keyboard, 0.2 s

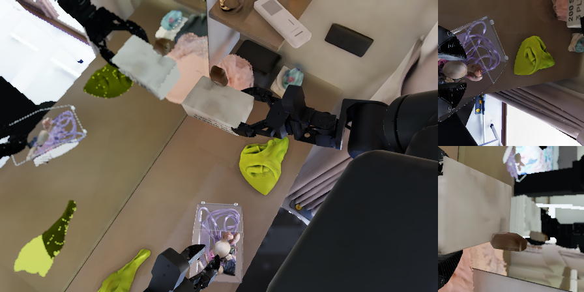R 42 732 369, -83 35 43, 45 -2 89, 82. L -27 735 -8, 49 73 48, 81 -17 -57, 30. Camera 909, 0 94 33, 100 0 0

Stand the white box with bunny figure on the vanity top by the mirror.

R> a16 f23 s30 q4 x22
